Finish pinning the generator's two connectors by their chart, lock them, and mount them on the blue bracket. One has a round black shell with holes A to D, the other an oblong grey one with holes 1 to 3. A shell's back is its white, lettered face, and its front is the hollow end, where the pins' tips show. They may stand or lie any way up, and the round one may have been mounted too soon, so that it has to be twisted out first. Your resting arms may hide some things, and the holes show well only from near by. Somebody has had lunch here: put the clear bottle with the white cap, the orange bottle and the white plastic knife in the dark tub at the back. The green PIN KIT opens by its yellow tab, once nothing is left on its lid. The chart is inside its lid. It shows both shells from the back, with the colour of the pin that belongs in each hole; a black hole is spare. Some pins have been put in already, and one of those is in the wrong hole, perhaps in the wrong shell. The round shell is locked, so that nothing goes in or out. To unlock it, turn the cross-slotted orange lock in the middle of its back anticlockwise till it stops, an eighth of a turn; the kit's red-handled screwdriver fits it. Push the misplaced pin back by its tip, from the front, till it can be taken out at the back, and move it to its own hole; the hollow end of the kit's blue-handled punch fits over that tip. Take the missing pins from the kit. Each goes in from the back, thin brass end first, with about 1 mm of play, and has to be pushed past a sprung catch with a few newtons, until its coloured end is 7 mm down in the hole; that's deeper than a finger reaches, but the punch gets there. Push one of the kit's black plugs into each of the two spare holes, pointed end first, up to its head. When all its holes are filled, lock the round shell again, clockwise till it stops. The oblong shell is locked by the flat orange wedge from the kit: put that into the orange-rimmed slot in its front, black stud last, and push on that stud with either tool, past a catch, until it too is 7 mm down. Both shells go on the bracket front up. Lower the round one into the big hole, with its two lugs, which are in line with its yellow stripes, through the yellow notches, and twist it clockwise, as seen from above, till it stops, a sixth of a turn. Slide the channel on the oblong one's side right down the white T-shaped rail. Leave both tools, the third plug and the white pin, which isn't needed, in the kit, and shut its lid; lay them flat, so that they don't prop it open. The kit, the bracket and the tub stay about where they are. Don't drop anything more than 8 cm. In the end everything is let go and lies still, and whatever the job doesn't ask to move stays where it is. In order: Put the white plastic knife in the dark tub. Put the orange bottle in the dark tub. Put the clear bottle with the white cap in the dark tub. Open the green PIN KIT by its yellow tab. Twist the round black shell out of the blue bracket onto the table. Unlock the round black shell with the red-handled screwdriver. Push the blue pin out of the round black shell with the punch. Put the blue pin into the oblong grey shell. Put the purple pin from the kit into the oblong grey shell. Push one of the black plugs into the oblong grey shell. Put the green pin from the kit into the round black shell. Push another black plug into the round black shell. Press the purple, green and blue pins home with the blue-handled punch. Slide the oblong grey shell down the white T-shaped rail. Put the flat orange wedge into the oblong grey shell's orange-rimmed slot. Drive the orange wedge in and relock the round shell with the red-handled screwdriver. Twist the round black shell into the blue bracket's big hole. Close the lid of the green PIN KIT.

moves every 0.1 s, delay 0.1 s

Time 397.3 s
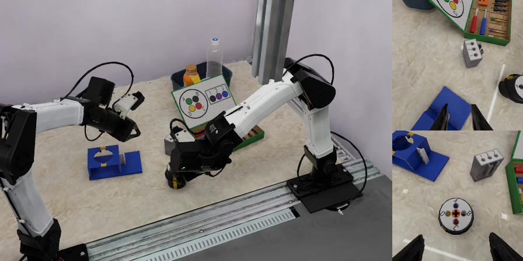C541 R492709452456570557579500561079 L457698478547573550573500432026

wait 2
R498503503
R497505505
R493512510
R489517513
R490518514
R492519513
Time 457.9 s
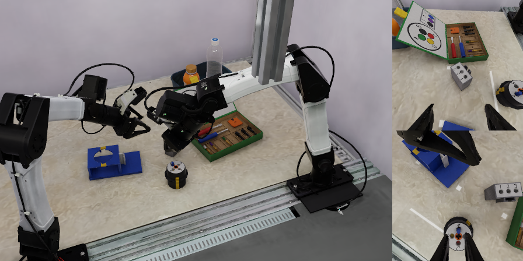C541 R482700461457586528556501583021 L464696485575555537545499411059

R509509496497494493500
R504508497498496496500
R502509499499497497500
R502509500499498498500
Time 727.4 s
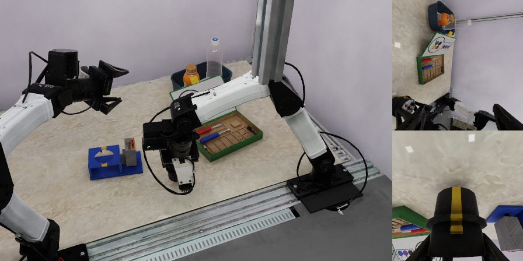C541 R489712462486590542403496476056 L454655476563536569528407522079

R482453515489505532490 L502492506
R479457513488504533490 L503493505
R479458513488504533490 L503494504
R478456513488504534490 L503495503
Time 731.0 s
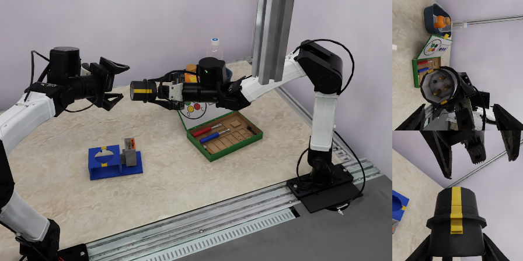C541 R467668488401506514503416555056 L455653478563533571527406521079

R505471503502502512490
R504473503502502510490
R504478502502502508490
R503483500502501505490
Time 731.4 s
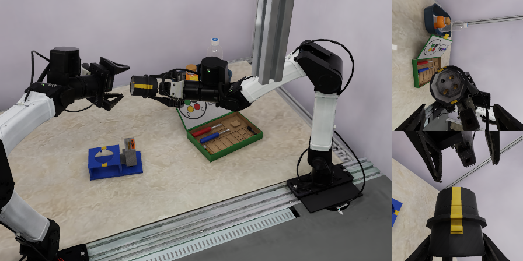C541 R468664489401499516510417555056 L455653478563533571527406521079

R503487500502500503490
R502492499
R501496499
hold
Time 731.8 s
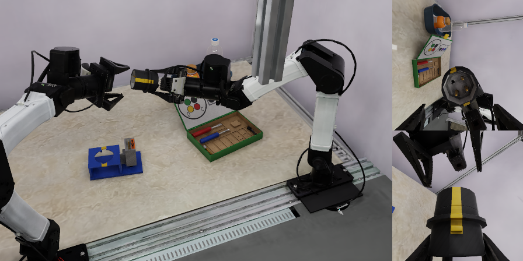C541 R468660489402494516514417554056 L455653478563533571527406521079

R499503499
R499503499
R499503500
R499503499
R499503499
R499503499
R499503499
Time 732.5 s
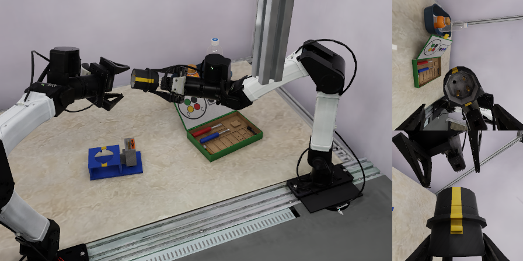C541 R469660489402494516514416553056 L455653478563533571527406521079

R499502500
hold
hold
hold
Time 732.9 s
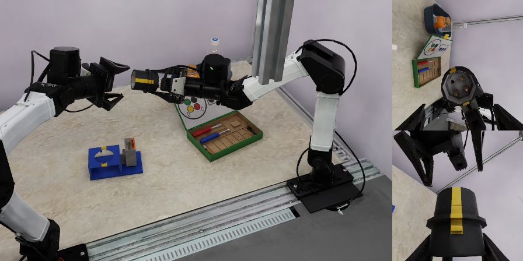C541 R469661489401495516513416553056 L455653478563533571527406521079

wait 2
L502501502
L504502505
L510505511
L515508516
L515509517
L513509517
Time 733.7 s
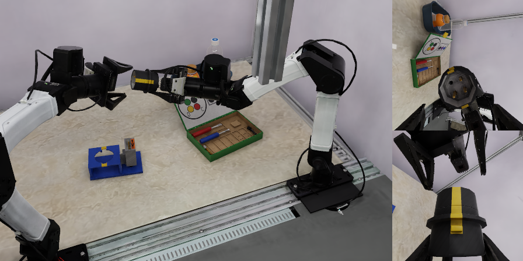C541 R469661489401495516513416553056 L458654479564534569527406521079

L510504516502497499500
L509501516503497498500
L508501515502497498500
L506501513501497498500
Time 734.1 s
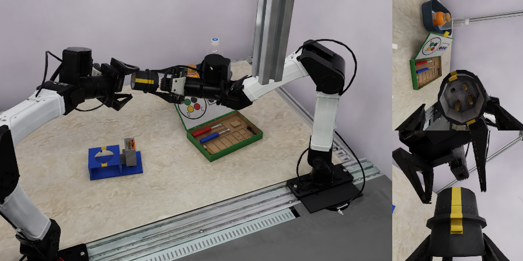C541 R469661489401495516513416553056 L461656482564534569528406520079

L506501512501497498500
L506501512501498498500
L507502512
L506503512
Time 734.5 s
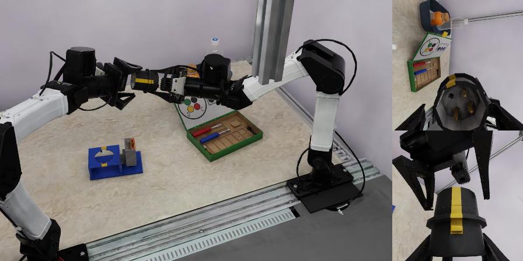C541 R469660489401495516513416553056 L462657484564533569528406519079

L505502510
L504501508500498498500
L503500507500497498500
L502500507500497498500
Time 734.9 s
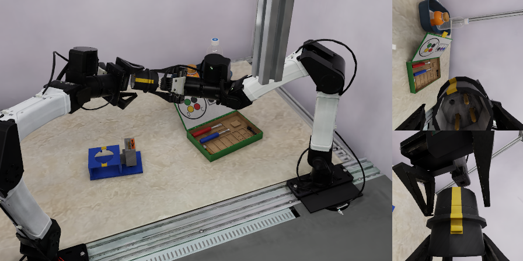C541 R468660489401495516513416553056 L463657485564533569528406519079

L502501506500497498500
L501501506
L501502505
L501502504
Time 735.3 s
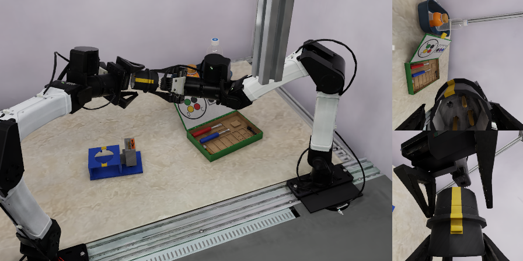C541 R468660489401495516513416553056 L464657486563532570527406520079

L500501502
L500502500500500500460
L500501499500501501460
L500502499500501501460
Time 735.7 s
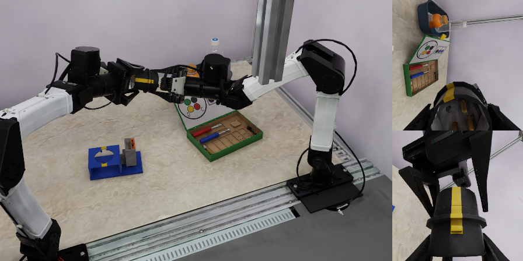C541 R468660489401495516513416553056 L464657487563532571525405520061

L500502499500501501460
L500502499500501501460
L500502499500500501460
hold
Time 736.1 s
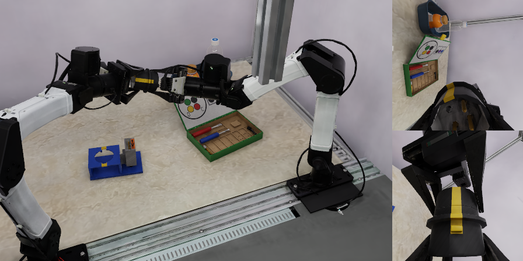C541 R468660489401495516513416553056 L464657487563532571525405520056

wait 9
R500501500499500500524
R500501500499500500524
R500500500500500500523
R500503500
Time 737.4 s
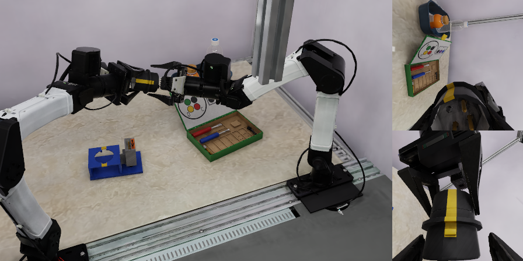C541 R468659489402494516514416553078 L464658487562533571527406520056

R500506500 L498497502
R500506500 L498496502
R500506500 L498496502
R500506500 L498496501
R500506500 L499496501
R504506499 L499496501
R509506498 L500496501
R520507496 L500496501
R532508494 L501497500
R538505492498500499500 L501496500
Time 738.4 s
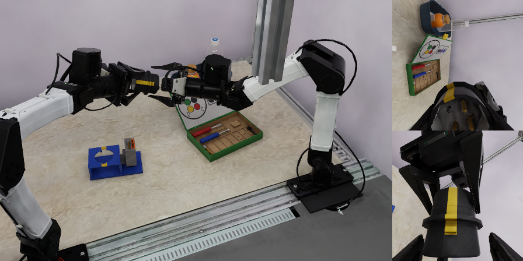C541 R470662489401496516512416553079 L464659487562533571527406520056

R538498491497499501500 L500497500
R525505491491497501500 L497496502501500502490
R513520491486496499500 L495495503502500504490
R498535490480494496500 L491494505502500511490
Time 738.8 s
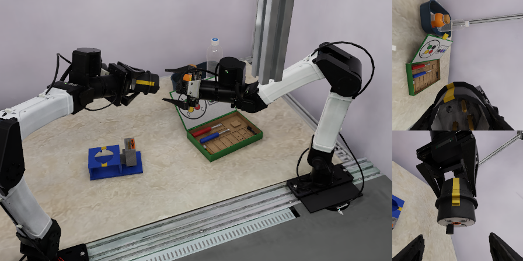C541 R479663487401497516512419557079 L464659487562533571527406521056

R489542489477492495500 L486492506503500517490
R489535491481493496500 L486493506503500516490
R487536491480493496500 L482499505502500521490
R486531490479493498500 L480507503500500525490
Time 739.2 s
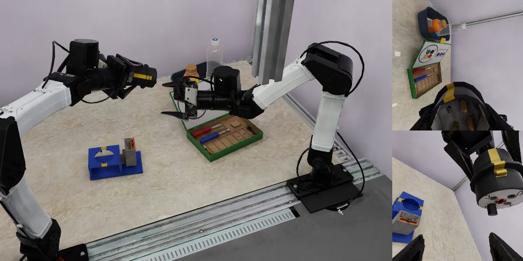C541 R476675486401506511504431572079 L462653488560535572535408516056

R489520491483494500500 L483509503499500522490
R486525492481494499500 L480507501500501524490
R484522493479493500500 L477508498499502526490
R480524492476492500500 L474510497499504529490
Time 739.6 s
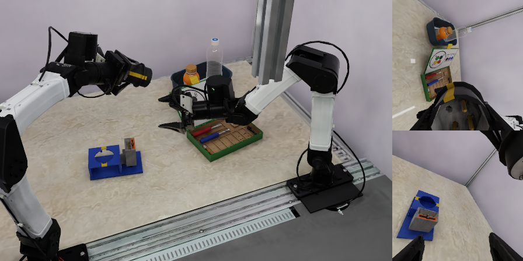C541 R473686484401513505497445584079 L459652488554544572551415514056

R478531491474492499500 L472512495499505531490
R485519493481494500500 L478515495498504525490
R485516493481494501500 L478523493496505525490
R483516492480493501500 L478528493496506526490
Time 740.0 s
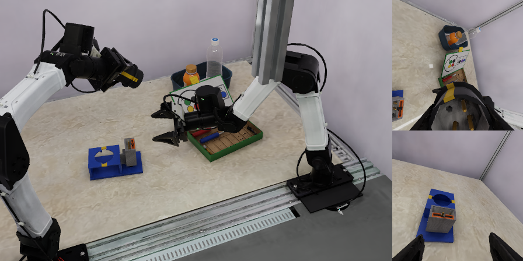C541 R468699482402519496490466594079 L453652487546553571568428510056

R485509494484494502500 L481523495496505522490
R485518494482494500500 L479527494497506524490
R486521493481493500500 L477531494497507525490
R484514494483494501500 L474540492497509527490
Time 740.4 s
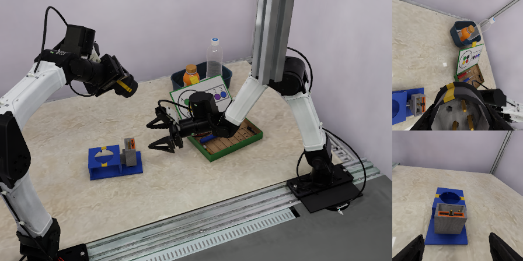C541 R464706480403520488485484598079 L449658486539563567581441508056

R488513495486495501500 L473551491495509528490
R494503495491496501500 L477549490494508524490
R496493497495497503500 L478548488494508523490
R497490498498498504500 L477545487495509522490
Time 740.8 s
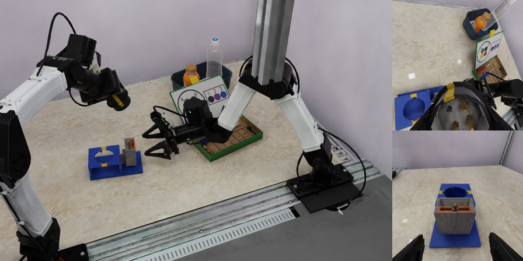C541 R460713479404520482482498598079 L444669484531571563591459502056

R498491499499499503500 L478542488495509520490
R498493499500499503500 L477542487495510521490
R499495499 L477538487497511521490
R499495500 L479534487497510519490
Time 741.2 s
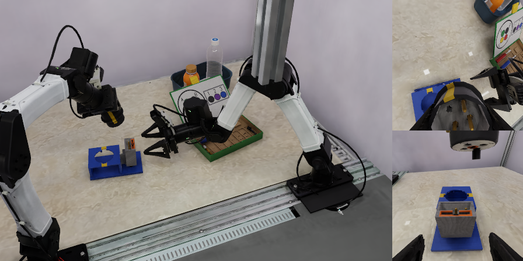C541 R460711479404518481481500598079 L440681481524579557596474496056

R499496500 L478537484496510519490
L479533485497510518490
L481527487498509515490
L483525488498507513490
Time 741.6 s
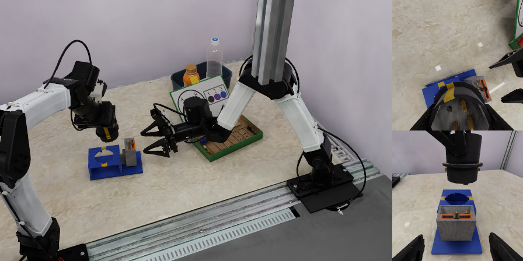C541 R460710479403516481480499598079 L436692477517584551599488488056

L486520491499506510490
L488517493500504508490
L490516494500503506490
L491514495500502505490
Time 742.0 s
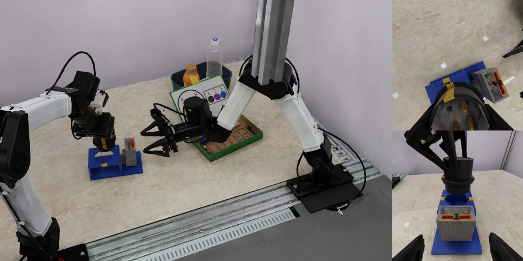C541 R460710479403516481480499598079 L434699475514586549598494483056

L492512496500501504490
L493510496500501504490
L493510496499500504490
L493512495499500504490
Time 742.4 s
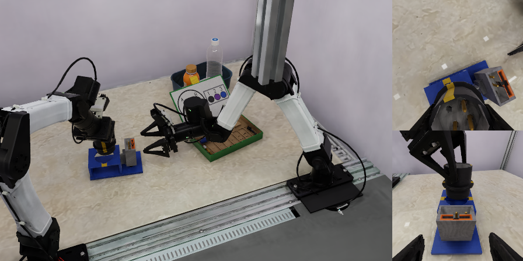C541 R460710479403516481480499598079 L433702475513586550598495482056

L493512495498500504490
L493512494498501504490
L493511494498501504490
L493510494497501503490
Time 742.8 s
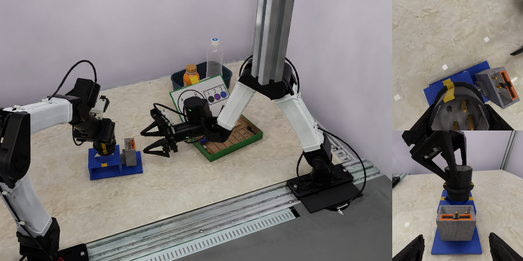C541 R460710479403516481480499598079 L433703476513585551598496482056

L493509493497500504490
L493508494497500503490
L494507494497500503490
L494508494497500503490
L494507494497501503490
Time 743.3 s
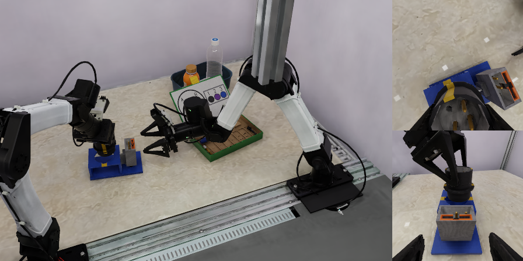C541 R460710479403516481480499598079 L433704476513585551598496482056

L494506494497500503490
L496504495498500502490
L498503496
L499503496
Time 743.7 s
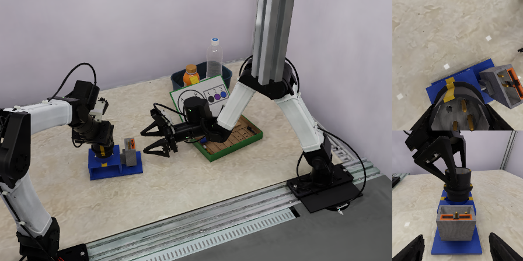C541 R460710479403516481480499598079 L432705475511586550598498482056

L500501498
hold
hold
hold
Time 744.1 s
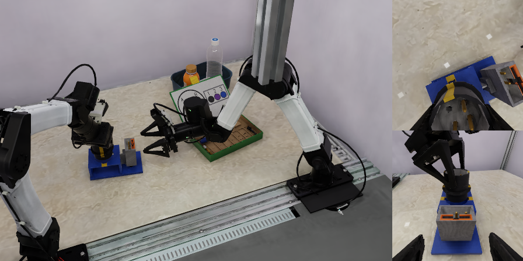C541 R460710479403516481480499598079 L431706474511586549598498482056

hold
L501502500499500500490
L501505501498500500490
L501508501497500501490
L501510501496500501490
L501512502496500501490
L501509502497500501490
L501506503
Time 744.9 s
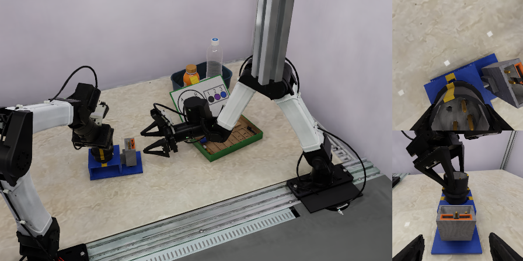C541 R460710479403517481480499598079 L431708474510588547598498482056

L501505502
L501505502
L501505502
L501505502
L501504501
hold
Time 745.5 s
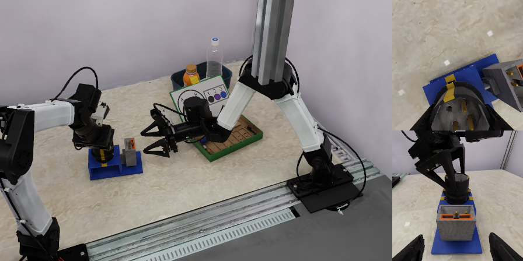C541 R460710479403517481480499598079 L431709474510588546598498482056

L500497500
L500496500
L500497500
L500498500
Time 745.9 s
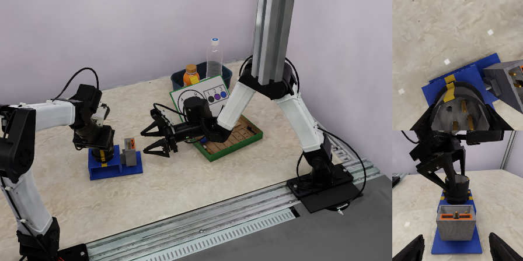C541 R460710479403517481480499598079 L431710474510589545598499482056

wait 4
R496503498 L500501500
R492505496 L500503500501500499490
R485509495 L500507499502500499490
R482509495 L501510499503500499490
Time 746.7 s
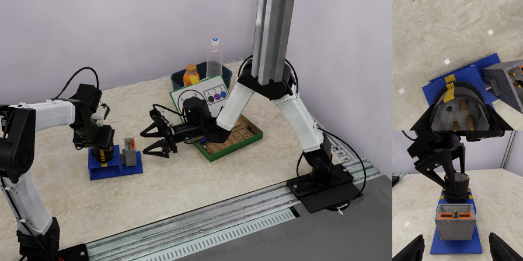C541 R459711479403517481480499598079 L431710474510589545598499482056

R481507493 L502512498504501499490
R484505490 L502511499504501499490
R486502489 L501508499503500499490
R488501490 L501506499503500499490
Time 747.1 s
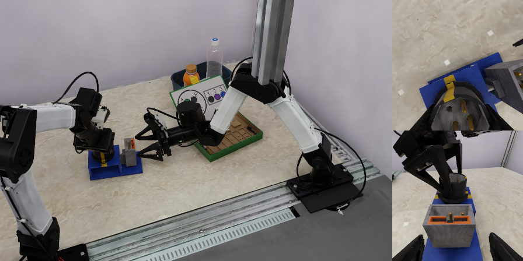C541 R454715479403517481481499598079 L431712474510588546598499482056

R488501491 L501506499503500499490
R489501491 L501506499503500499490
R490502491 L501505499503500499490
R492501491 L501504499503500499490
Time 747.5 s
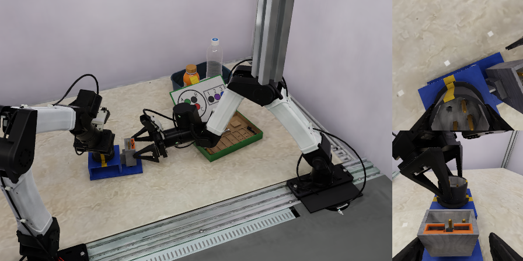C541 R451715479403517482481498598079 L431713474510588547598499482056

R492500491 L501504499503500499490
R494500492 L501503499
R495499491 L501502499
R497499492
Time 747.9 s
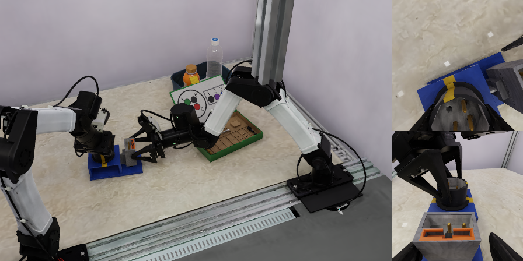C541 R450716479403517482481498598079 L431714474510587548598499482056

R497499491
R497499491
R497499492
R497499492499498500460
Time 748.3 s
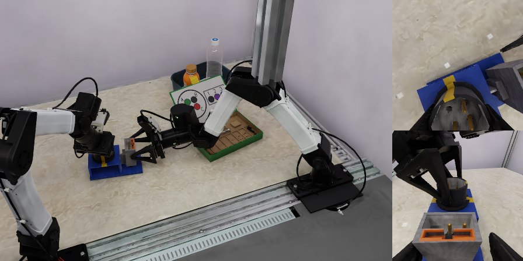C541 R450716478403517482481498598079 L431714474510586550598499482056

R498499496499499500460
R500500499499499500460
R500500500499500500460
R500500500500500500460
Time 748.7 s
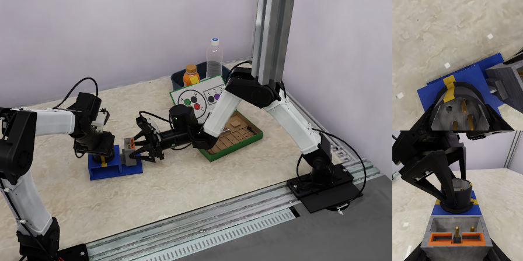C541 R449716476403517481480498598058 L431714474510586550598499482056

R500500500500500500460
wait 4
L502501499499505500490
L503501499499509500490
L503501498499513500490
L503501498500516500490
